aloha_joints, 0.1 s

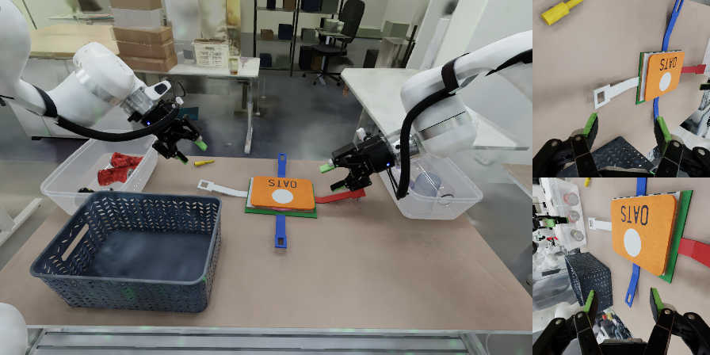R joints 19 0 -13 -136 69 118 -37, 475 -170 122, 0 83 -55, 2 -55 -83, 70. L joints 19 8 -27 -117 -43 120 23, 558 201 130, -5 -67 -74, -5 -74 67, 70. Camera -82 23 555, 79 -4 -61, -1 -100 5
[0.334, 0.147, -0.468, -2.039, -0.756, 2.100, 0.394, 0.84, 0.337, -0.006, -0.235, -2.368, 1.197, 2.054, -0.654, 0.84]

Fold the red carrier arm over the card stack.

[0.334, 0.147, -0.468, -2.039, -0.756, 2.100, 0.394, 0.83, 0.357, -0.064, -0.212, -2.324, 0.985, 2.078, -0.494, 0.83]
